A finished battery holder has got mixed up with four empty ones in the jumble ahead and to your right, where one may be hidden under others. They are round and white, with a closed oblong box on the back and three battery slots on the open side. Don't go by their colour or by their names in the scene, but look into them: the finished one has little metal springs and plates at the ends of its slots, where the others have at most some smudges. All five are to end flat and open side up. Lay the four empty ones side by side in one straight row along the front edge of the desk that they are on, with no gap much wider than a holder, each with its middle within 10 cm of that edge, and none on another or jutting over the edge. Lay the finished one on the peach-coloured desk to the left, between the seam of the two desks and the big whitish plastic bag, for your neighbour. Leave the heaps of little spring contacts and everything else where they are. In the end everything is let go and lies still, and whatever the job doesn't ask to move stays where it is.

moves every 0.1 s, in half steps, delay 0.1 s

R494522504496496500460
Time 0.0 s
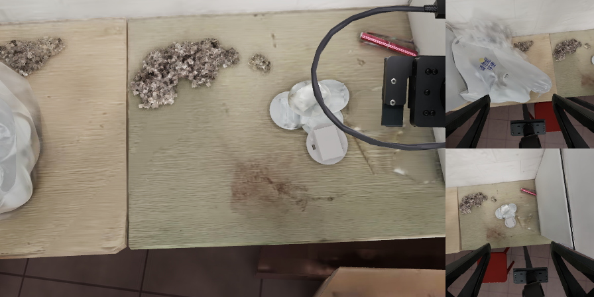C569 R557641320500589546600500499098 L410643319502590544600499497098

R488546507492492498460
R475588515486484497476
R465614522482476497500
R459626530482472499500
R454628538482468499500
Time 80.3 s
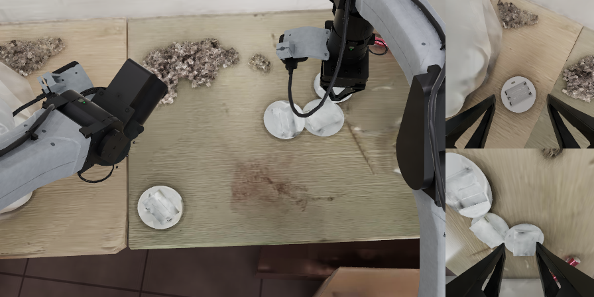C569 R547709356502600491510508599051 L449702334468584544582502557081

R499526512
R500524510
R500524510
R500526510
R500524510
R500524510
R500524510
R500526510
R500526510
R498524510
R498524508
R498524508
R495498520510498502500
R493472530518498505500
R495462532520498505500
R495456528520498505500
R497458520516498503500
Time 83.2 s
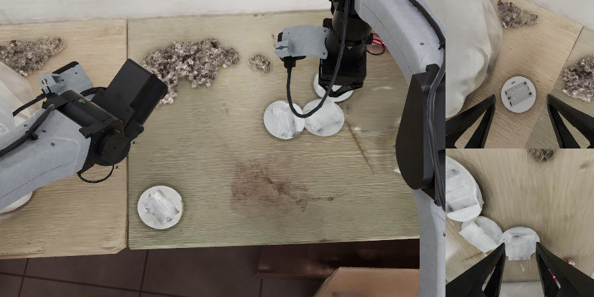C569 R546710359502600495509505599050 L449702334468584544582502557081

R498516502
R500514502
R500514502
R500514502
R498514502
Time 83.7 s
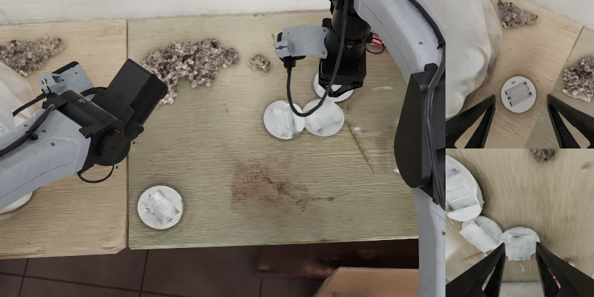C569 R546710359502600494509506599050 L449702334468584544582502557081

R498514502
R498514502
R500514502
R500514502
R500514502
R498516502500500500494
R498518502500500500494
R500518502500500500476
R500518504502500500479
R500516498498500500487
R500516498498500500488
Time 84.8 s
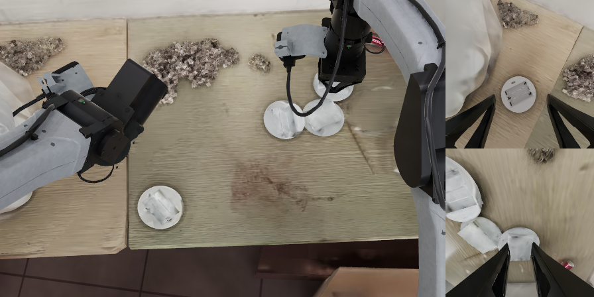C569 R546710359501600494508505599037 L449702334468584544582502557081

R502516498498500500488
R500498498
R500478498
R500464498
R500448498
R500450496
R500454494
R502466490
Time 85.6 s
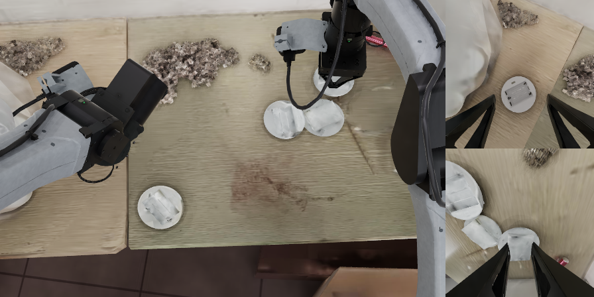C569 R546708360501600494508506599037 L449702334468584544582502557081

R502470492
R500470494
R500470496
R500470496
R500470496
R500470496
R500470496
R500470496
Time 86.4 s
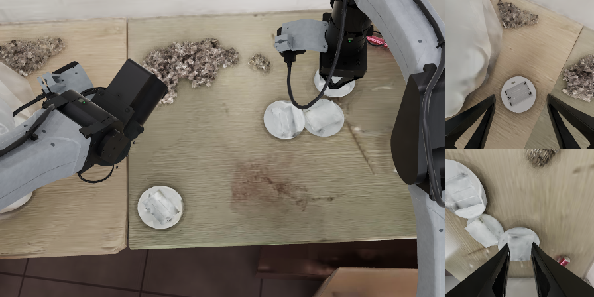C569 R546707359502600492508508599036 L449702334468584544582502557081

R500472498
R500472502
R500474504506502500490
R498474506506502500490
R500476506506502500490
